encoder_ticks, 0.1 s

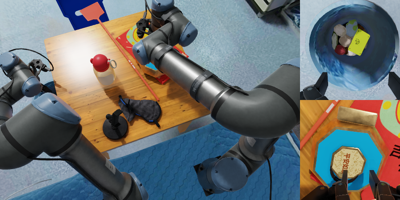R joints -73 -106 -96 -68 90 -40, 591 -207 176, 0 0 -100, 84 -55 0, 34. L joints -67 -131 -87 -52 90 70, 685 399 -5, 0 0 -100, -74 -67 0, 88. Camera 79 28 1046, 33 -12 -94, -35 -94 0
1221,847,955,1269,3074,1589,34,1286,559,1063,1451,3072,2844,88

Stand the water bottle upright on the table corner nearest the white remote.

1221,854,969,1249,3074,1588,76,1286,559,1063,1451,3072,2844,88
